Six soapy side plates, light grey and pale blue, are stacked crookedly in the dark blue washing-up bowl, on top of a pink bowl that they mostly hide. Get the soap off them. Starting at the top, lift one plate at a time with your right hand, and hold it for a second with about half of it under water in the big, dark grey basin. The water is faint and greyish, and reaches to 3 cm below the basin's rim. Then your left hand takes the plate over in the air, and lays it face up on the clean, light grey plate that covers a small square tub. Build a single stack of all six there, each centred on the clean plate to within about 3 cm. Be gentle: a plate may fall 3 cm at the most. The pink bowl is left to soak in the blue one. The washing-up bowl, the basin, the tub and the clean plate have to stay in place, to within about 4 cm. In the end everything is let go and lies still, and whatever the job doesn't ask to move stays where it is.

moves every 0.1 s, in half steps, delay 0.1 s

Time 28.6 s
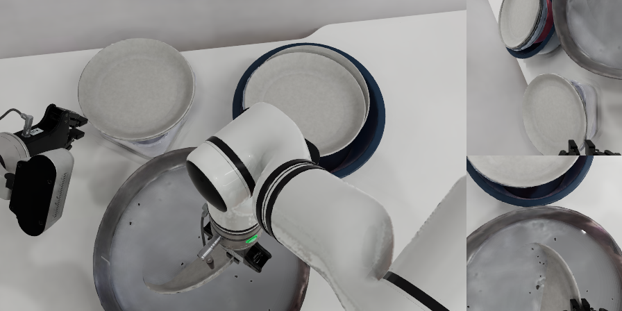C571 R501695277499600495579497439005e528577251 L447694324534575556467565432016e417587244

R509424505525500524495 L514458474502502500500
R509442511525500522495 L526452459502502498500
R508464515522500519495 L531458450
R508476517520500519495 L534464442502502498500
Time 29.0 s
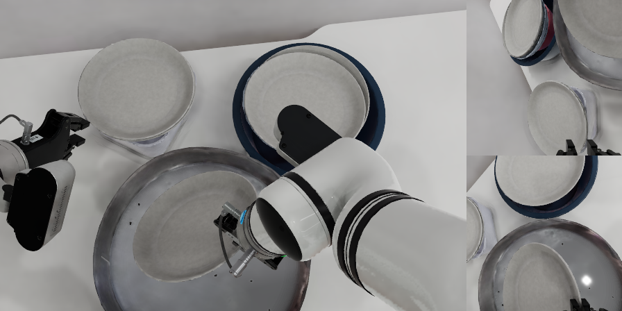C571 R503683280485598511579519441005e535558245 L450687318534575557465566434019e414582238

R507484523518502518495 L534470442
R507494527518502517495 L536476440502500498500
R508500531518502517495 L540476439
R504500517511500511495 L521486462
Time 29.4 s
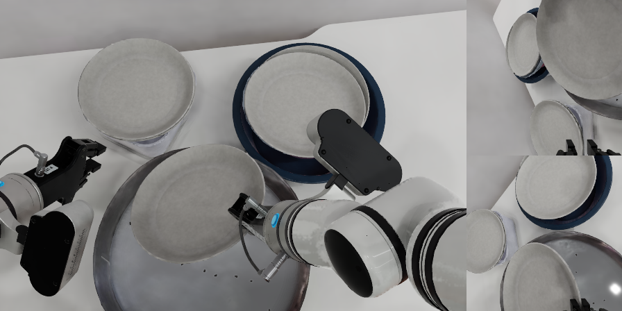C571 R505680285474593525575536445005e542554248 L457681306535574558464568436019e406581227

R503506521511500511495 L527490463500502500500
R502512533516500514495 L536492454502502500500
R509518541520502517495 L552490442502504498500
R505510523513500512495 L531496464
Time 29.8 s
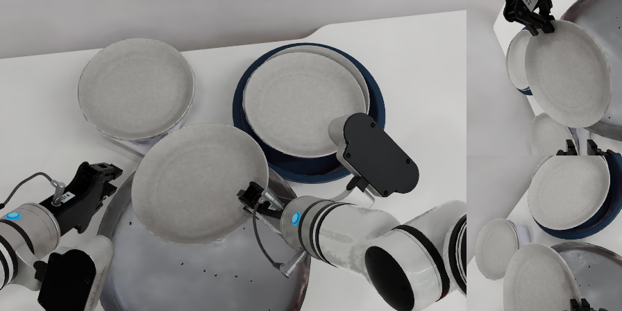C571 R506682291465587534571548449005e548558256 L464678298535573558463568437019e402586221

R505516527513500512495 L539510477502502498500
R500524542518498517495 L549522480
R508528545518502517495 L562524476503502496500
R505526537514502514495e521566539 L543524496
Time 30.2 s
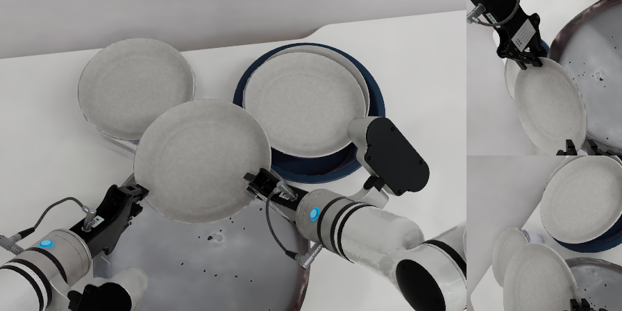C571 R507686298457579544566560455005e553568266 L472681293536572559462569439019e401595219

R501520536515500512495 L527526510500502498500
R504518533513500510496 L516526516
R503512523507500507496 L511518511
R501504510 L509514511
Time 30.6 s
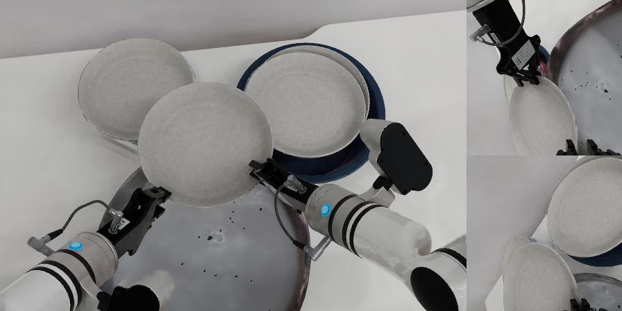C571 R508690304451572550561569461005e557579272 L478685294538571559462570440019e402604222

R499498504 L506514513e506526503
R497498504 L506512513e506528501
L505512509
L505512509
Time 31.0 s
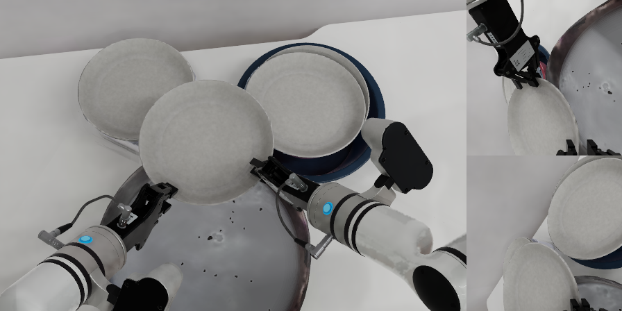C571 R508690305451571550561569461005e558580273 L479688296538571559462570440019e404608223

L505512511
L505512509
L501506506
hold
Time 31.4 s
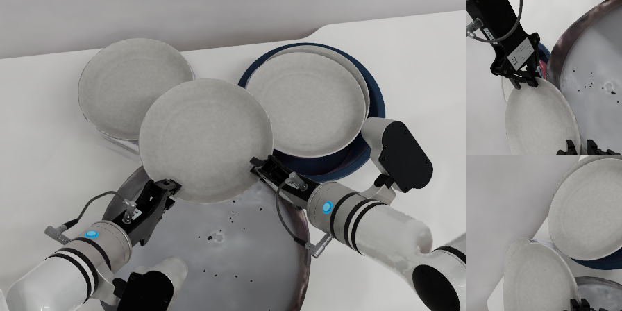C571 R508690305451571551561570461005e558580273 L480689297538571559462570440019e405610224

hold
hold
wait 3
L502500502502500500481
L504502503502500500481
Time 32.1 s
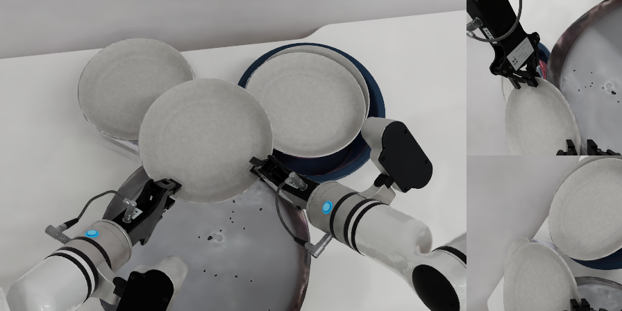C571 R508690305451571551560570461005e558580273 L480690298538571559462570440015e405611224

L502502502500500500490
hold
hold
hold
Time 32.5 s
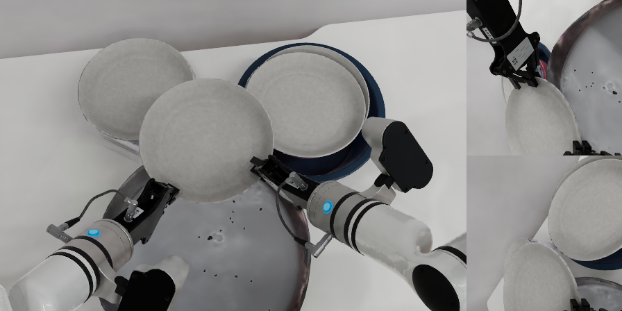C571 R508690305451571551560570461005e558580273 L481690298538571559462570440003e405611224

hold
R500498498500500500514
R502496498500500500510
R515482490500502502508
R532470484498504502500
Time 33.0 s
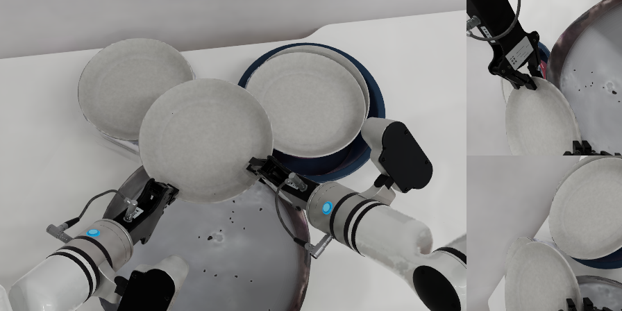C571 R508689305450570551560570461014e559579273 L480690298538571559462570440003e405611224

R556476487491512505500 L488502515
R571484495487518506500 L474504531498500500498
R565494498489516505500 L472504531
R562506504489514505500 L467504538
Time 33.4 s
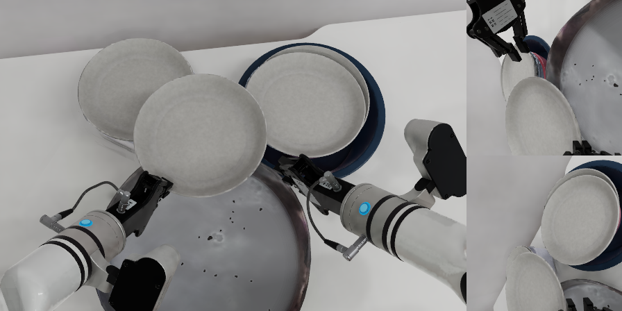C571 R518684303451571551554570453014e568575274 L477691301538572559462570439003e405608226

R569518509489516507500 L459510547498502502498
R573522514489516505500 L453510552
R562528518489514505500 L455506553498500502498
R559536524489516507500 L455510551
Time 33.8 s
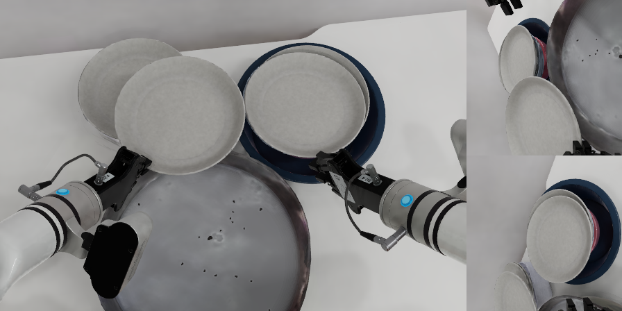C571 R529687305452572550545569444014e580577274 L470693310538573557461568439003e408600232

R559538524489516505500 L450508558
R541546528487516506500 L452512554498500502498
R524550533489516507500e534542502 L457516553e566470565
R516550528489516507500 L461512549500502502498
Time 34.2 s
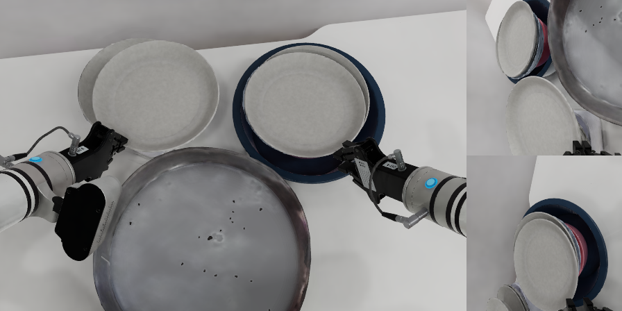C571 R538694311454573550535567434014e590582275 L460696320537574556461567437003e416592242

R512534516491512505500 L477508533
R507516505 L485514522498504502498
R504506499 L487520519
R504504497 L483520518
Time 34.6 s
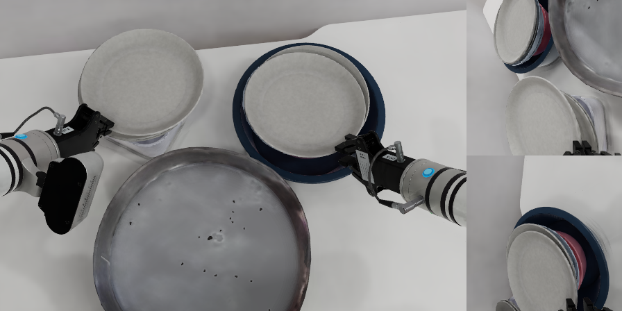C571 R539699314455574550529565430014e593587275 L455699326537575554460566436003e424592250

R504504497 L488518513498500502498
R504504497 L489516509
R504504499 L493510509
R502502498 L493510509
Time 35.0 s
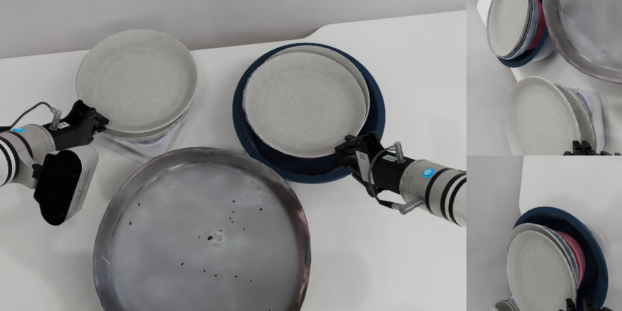C571 R539699314455574550529565430014e593587275 L453702329537576553459565436003e427596252

L493512507
L491512507498500500498
L493508505
L496504503
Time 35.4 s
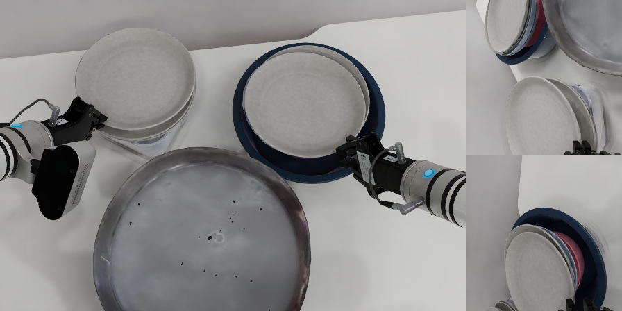C571 R540700314455574550529565429014e593587275 L452704330537576553459565436003e429599253

hold
hold
hold
R495508507502498498500 L500510498
R490516513 L499516496498498502498
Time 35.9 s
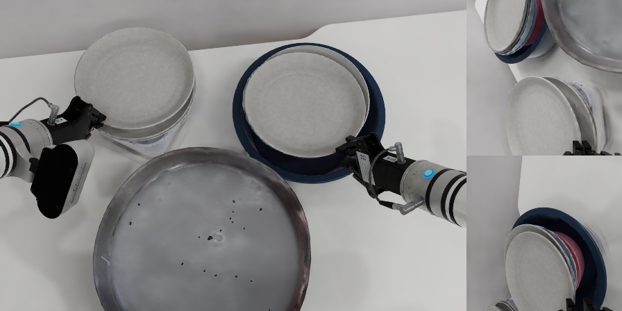C571 R540700314455574549529565429014e593587275 L451704331537576553459564436003e429599253

R492514513502500498500 L501514496
R494512511 L500510498
R495512509 L502510498
R494512511 L498510500502498500498
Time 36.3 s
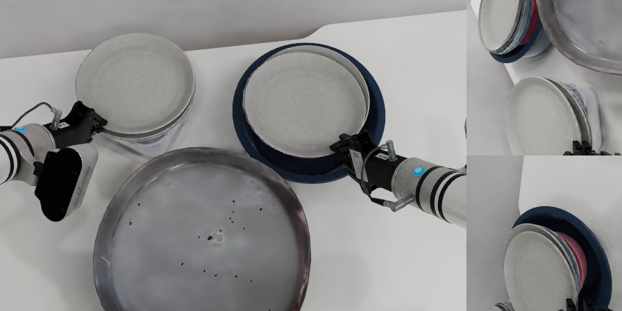C571 R538702316456574550530565430014e590590276 L451707330536577552459563435003e429601253

R493512507 L498508500
R493512507 L501510496500496500498
R495510505 L500508498
R500506502 L502504498
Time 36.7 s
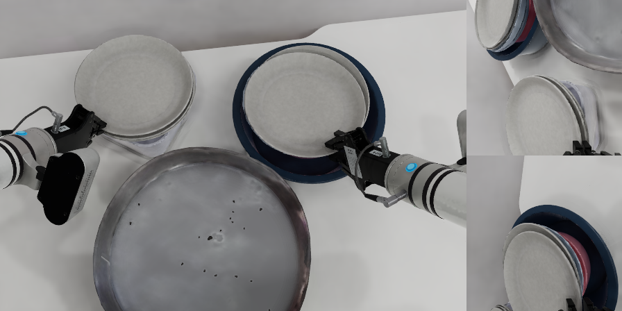C571 R537705318456574550530565431014e589592276 L451709330535577553459564435003e429602252

hold
hold
hold
R500502500500500500485 L500498500500500500514
R500502498500500500485 L500498498500500500509
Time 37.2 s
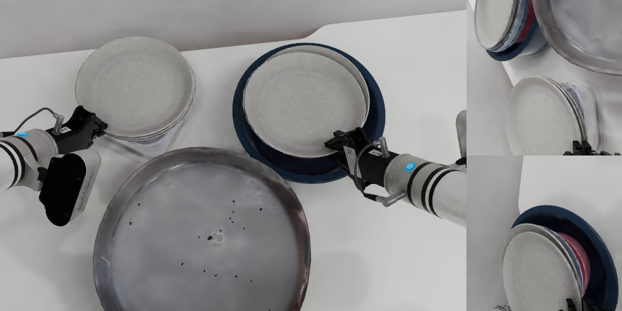C571 R537705318456574550530565431010e589593276 L451709329535577553459564434004e429602252

R500500498500500500493 L492480487500500500506
L485464476
R500454498 L479426473
R500408500 L482398471
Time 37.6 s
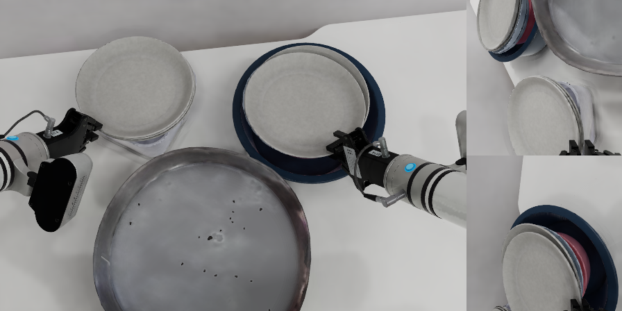C571 R537704317456575550530565430004e589591276 L449704326535577553459563434012e426596251

R497426508 L488428486
R499474504 L495476493
R503502496 L503502492
hold
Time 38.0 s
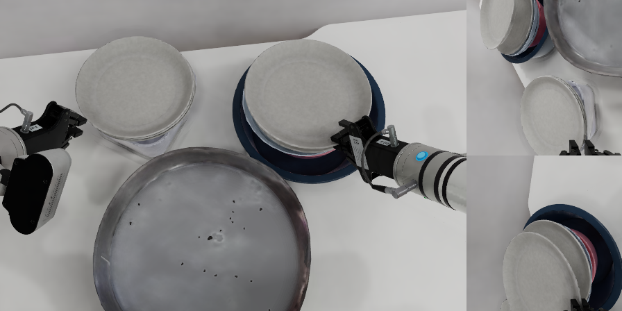C571 R537694317456574550530565430004e589581275 L447693324535577554460564434012e423585248

hold
R501498504
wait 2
R491478489
R481458475
R462446453485500506496
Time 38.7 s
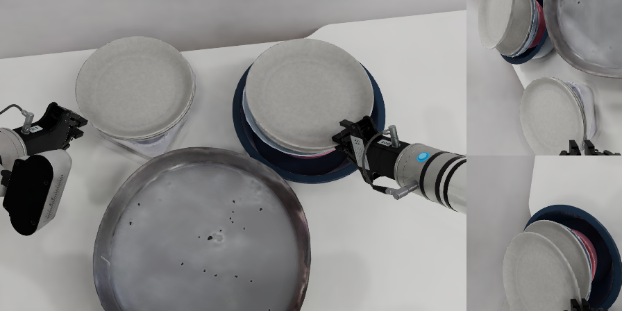C571 R536691316456574550530565430004e589579274 L447693323535577553459564434012e423585248

R454444439472500512496
R450452439472498512496
R453464441478498511496
R455472442479500509496
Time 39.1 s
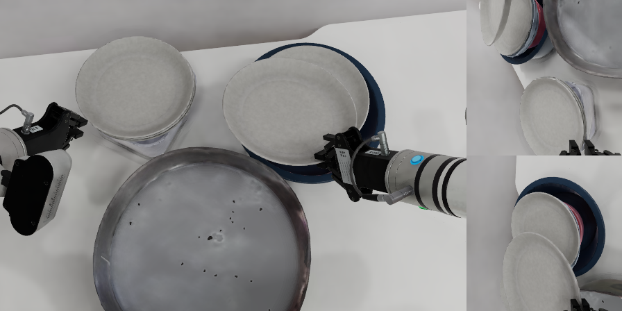C571 R528682305451578538526555421004e589568270 L447693323535577553459564434012e423585248

R456478440479500509496
R452480439481498510496
R454484437479498509496
R452492439479498509496
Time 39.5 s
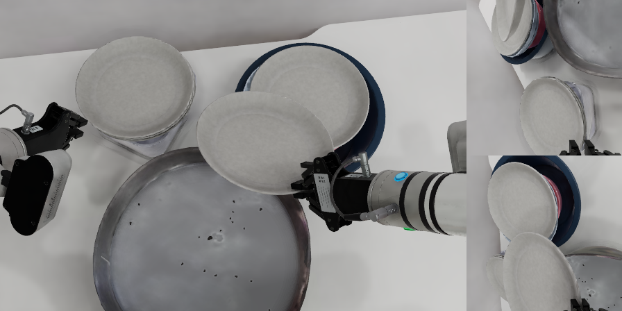C571 R520678295446579528523546414004e589565268 L447693323535577553459564434012e423585248

R454500439478500511496
R454504435476500511496
R456518438474498511496
R455530442476498511496
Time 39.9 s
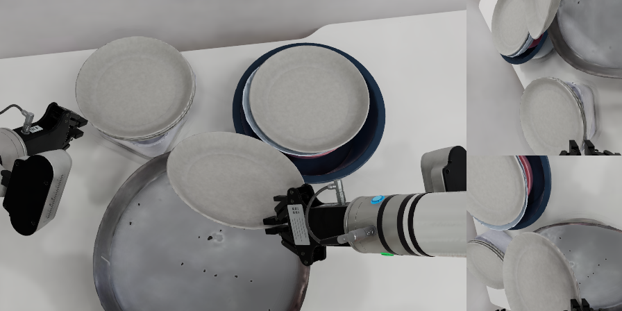C571 R510678282440578515520532407004e589568270 L447693323535577553459564434012e423585248

R461534446477500509496
R468546455479500509496
R474558468481500510496
R482560471481500508496
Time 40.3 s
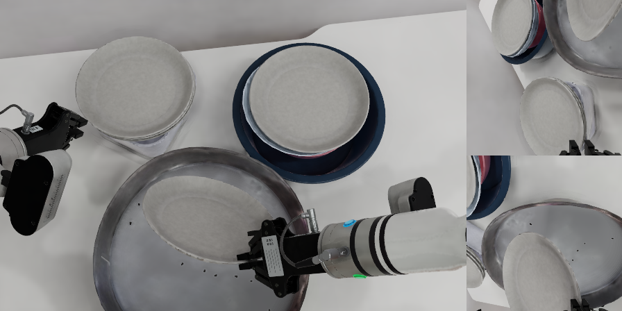C571 R502686273434575503518519404004e590580274 L447693323535577553459564434012e423585248

R484536482487500506496
R491530491
R495532493
R497534492
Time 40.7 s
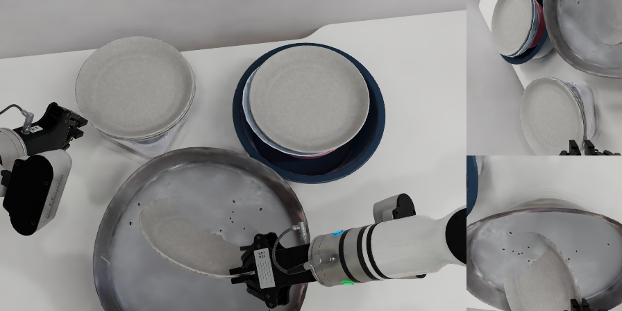C571 R500694270432573498517513402004e592593276 L447693323535577553459564434012e423585248

R497528496
R498522498
R499518496
R499516496
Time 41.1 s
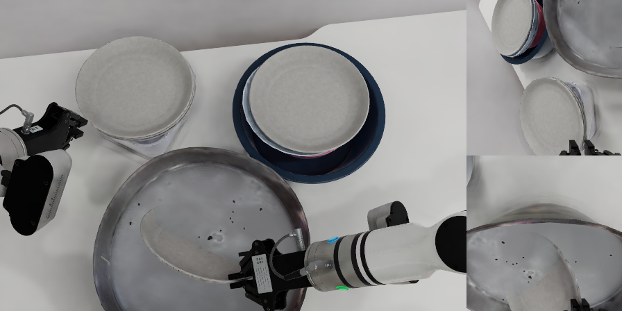C571 R500700269432573498517513402004e592598276 L447693323535577553459564434012e423585248

R497516496
R498516498
R499514496
R498508498
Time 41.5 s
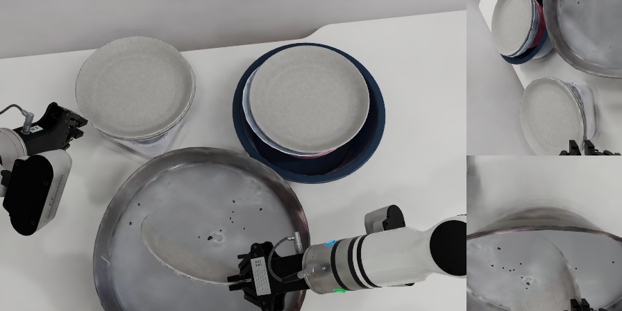C571 R500703269432573498517513402004e591601276 L447693323535577553459564434012e423585248

R498502498
hold
R499500496
R499500496
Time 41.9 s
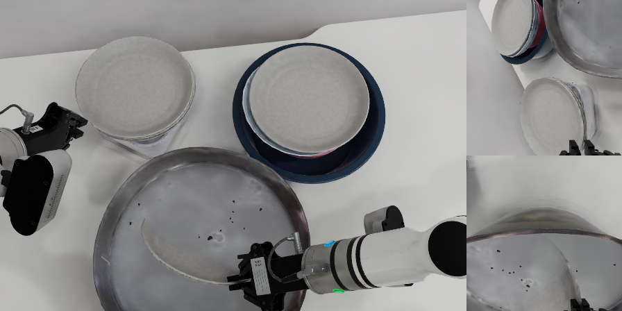C571 R499703269432573498517513402004e590600276 L447693323535577553459564434012e423585248

R499500496
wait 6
R500478500509498495496 L500500500500500500509
R500454498517498492496 L500500500500500500509
R499438508530496490496 L506480489500502500506
R502440514534496486496 L511458475502504498500
R503452525532498486496 L521452460
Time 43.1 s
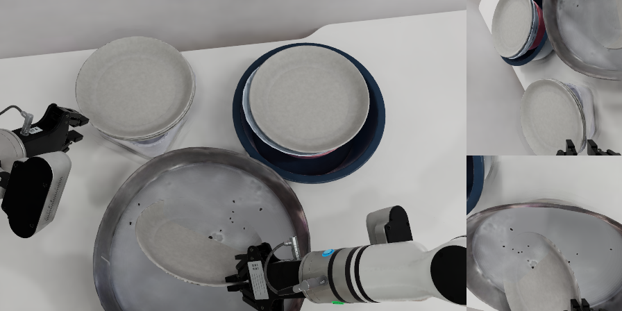C571 R499694269436577507520525405004e580588277 L448691322535577553458564435020e422582246

R504468529528498488496 L527458447503502496500
R505478527526498489496 L529464447
R502484529523498491496 L527472445503500496500
R503490535523498491496 L534476442
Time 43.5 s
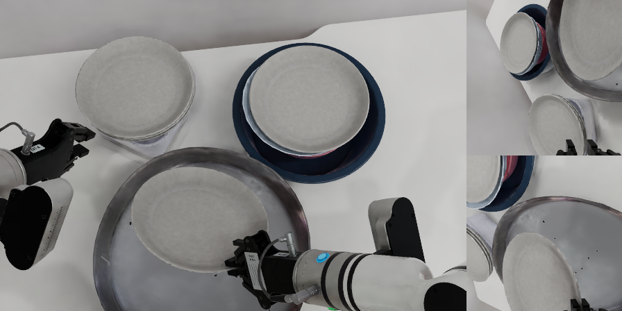C571 R499688273442579520525541412004e566576273 L453682313538575554457566438020e416575238

R505492539525498491496 L535480436
R504496543526498489496 L540486441501500496500
R504502545526498489496 L544492441
R504502549525498491496 L544496441501500496500
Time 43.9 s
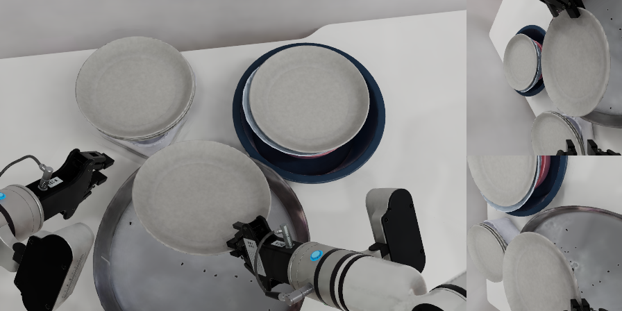C571 R500687280447578532530553421004e557573270 L461678301539574555457568440020e407578226

R505506555528498490496 L550510458503502496500
R506506561528500490496 L554528471503502496500
R505506553525500491496 L551528481
R504506547521500493496 L539528497500502498500
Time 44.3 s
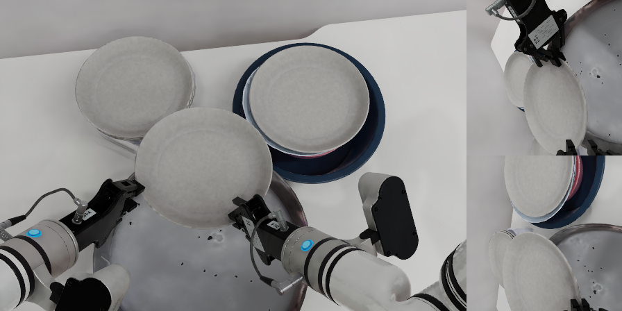C571 R501689290452575545535564431004e548576268 L471680294541572556457569442020e401593218

R502506543519498492496e484524498 L527528512
R503504541517498494496e490522501 L516526514
R505502527510502497496 L509516507500500498500
R502500512 L507514507
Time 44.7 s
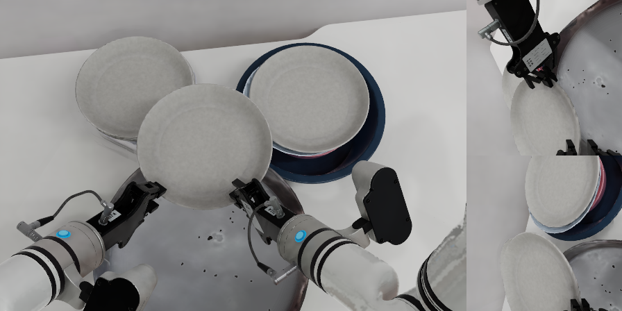C571 R501690297454572553539569440004e545580267 L476685295542571556457570443020e402602220

R501496508 L507516509
R499494508 L507516509
R499496508 L507514509
R501496508 L505514509
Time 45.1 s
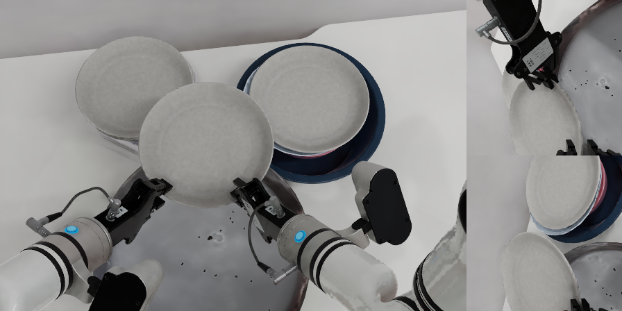C571 R501690297455571554539570440004e544581267 L478687297543571556458570443020e402605221

R501496504 L505512509
L505512507
L503508504
L500504500
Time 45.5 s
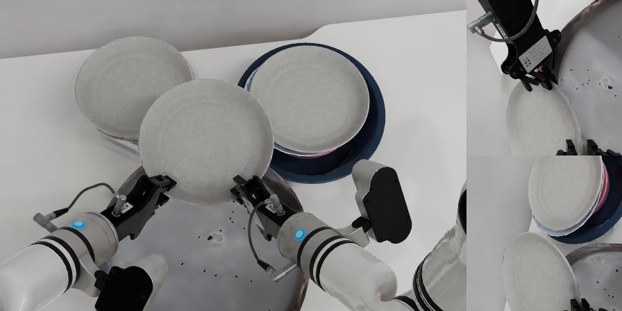C571 R502690298455571554539570441004e544581266 L479689299543571556457570443020e403607223

hold
hold
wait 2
L500504500500500500481
L502504502500500500481
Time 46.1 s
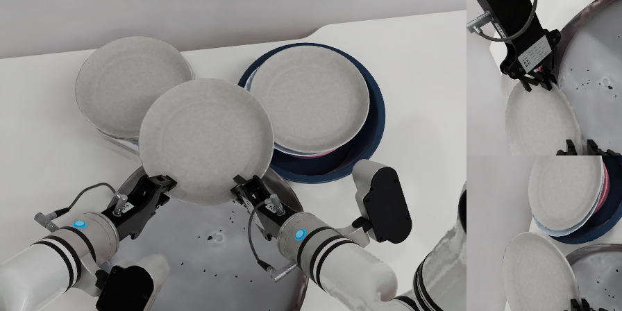C571 R502690298455571554539570441004e544581266 L479689299543571556457570443015e404607223

L502502502500500500490
hold
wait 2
R500500500500500500514
R500498498500500500511
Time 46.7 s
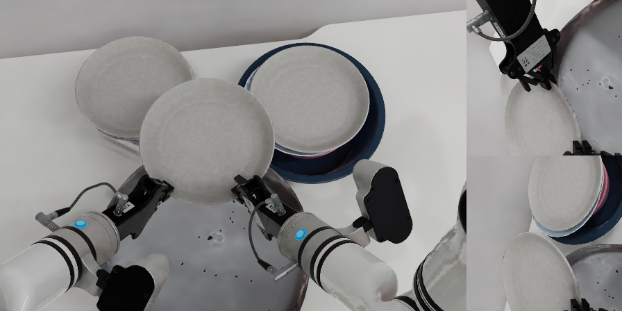C571 R502690298455571555539570441005e544580266 L479690299543571556457570443003e404607223

R518482488500498498509
R535470476501494496500
R555482495503494494500 L492502511
R568498517503494494500 L481504522498498500498
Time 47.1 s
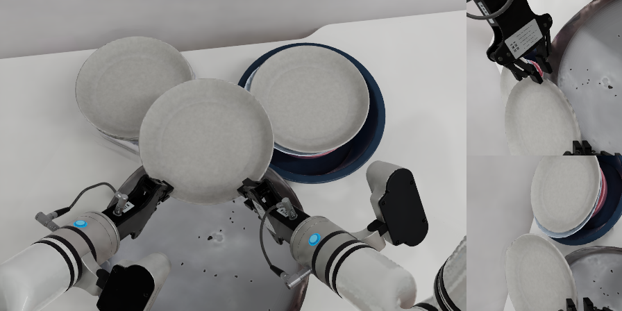C571 R506686296454571554541571442014e546577267 L479690299543571556457570443003e404607224

R577508528503496494500 L472504529
R550506517 L483502520
R548510516501498496500 L478504525500500502498
R555514523501496496500 L469506534498498502498
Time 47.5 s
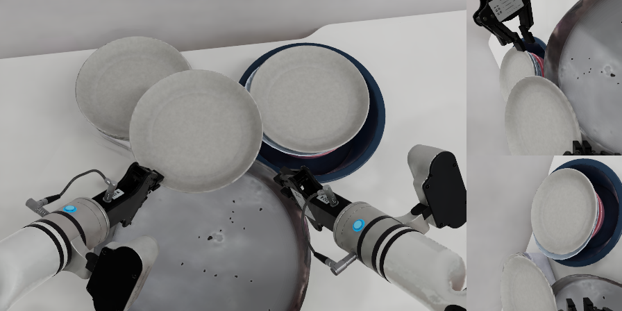C571 R517686300454571554545571445014e556577271 L475691303542572555458570442003e405603227

R576520536503498494500 L457506547
R549512523e554508515 L473504533
R549514523501498496500e557506512 L471504533498498502498
R553518529501498496500 L466506540
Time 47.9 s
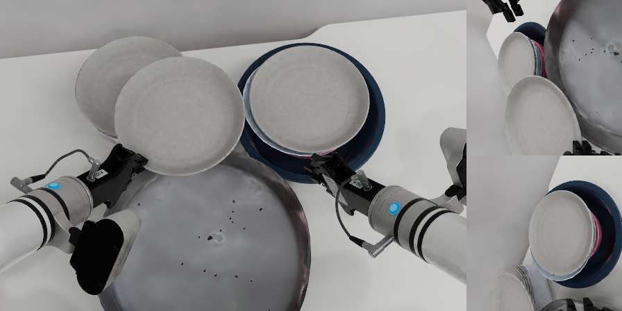C571 R527688305455571554548570447014e565579274 L469692309541573555458569441003e408597233

R569524539501498494500 L455504553499498504498
R547518524 L471502537
R547518526501498496500 L475506533499500504498
R550524531503496496500 L469512538
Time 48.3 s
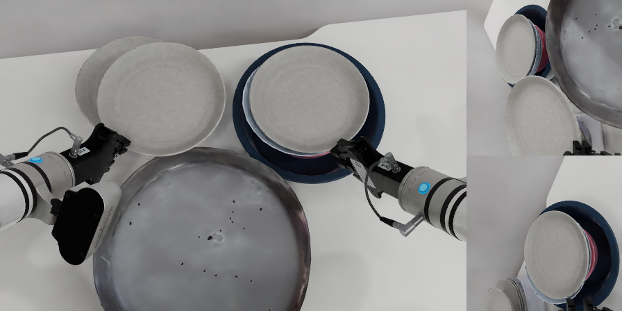C571 R537691311455571553550570449014e576580276 L463694317539574554459567438003e418588244

R563528539503498494500 L462510545497500504498
R545522526 L473508533
R529522524501498496500 L480510526499502504498
R519526523501496494500 L483514520498498502498
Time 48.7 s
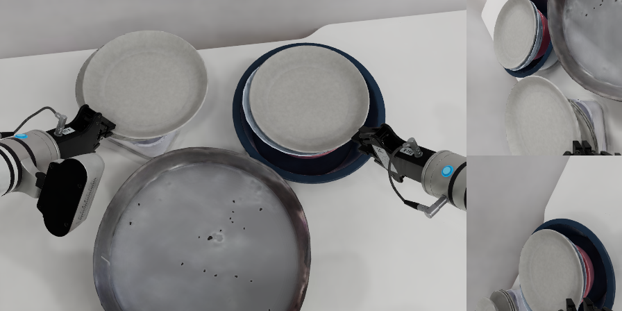C571 R546695318455571554553570451014e582583276 L456696324538576553459565436003e426588250

R517526520501496494500 L483514520
R514524514e518520500 L486510516498500502498
R513520510500498498500e518518500 L488508513
R509514509 L490506511498500502498
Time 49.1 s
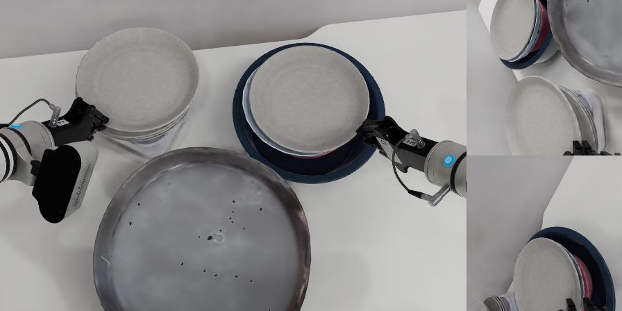C571 R548699322456572553556569453014e584586276 L454699327537577552460564434003e429591253

R509512509500498498500 L493506509
R507516507 L493506509
R507516507 L493506509500498502498
R507514505500500498500 L489508507
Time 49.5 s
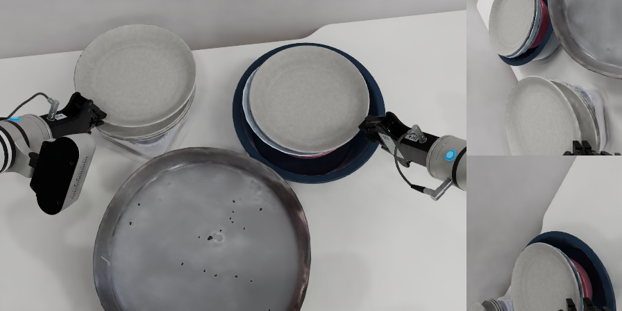C571 R550701324456572553557569455014e586589277 L452700330536578551459563434003e431593254

R506508501 L494504503
R504506499
R502504498
R502504498
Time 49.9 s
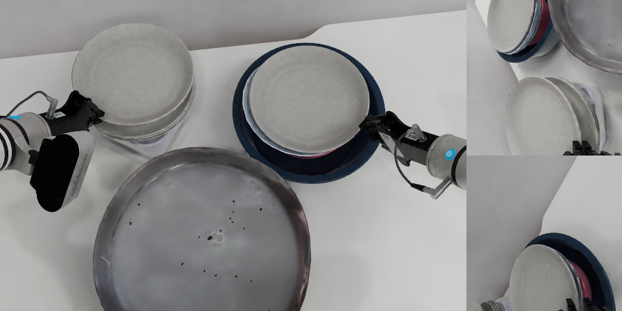C571 R550702325456572554557569455014e586590277 L451701330535578552459562433003e431594254

R502504498
R502504498
R502502498
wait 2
R496510503 L498510500
R491518507 L498516498
R489518505498500498500 L500516498
R489514505 L502512500498498500498
R489510507 L502510502
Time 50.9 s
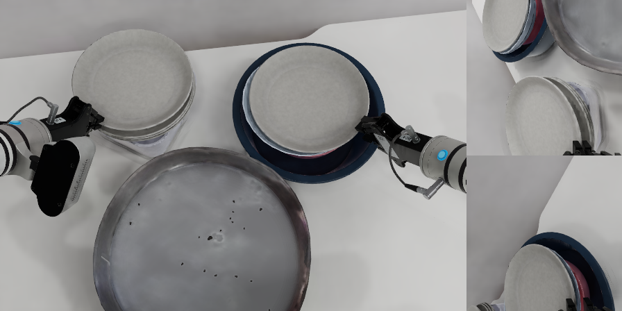C571 R549706326457573553558567454014e584592277 L451704330535579551460562433003e431596254

R489508509 L500512500
R491510507 L500512500502500502498
R491512507 L500512498
R491510505 L504510499
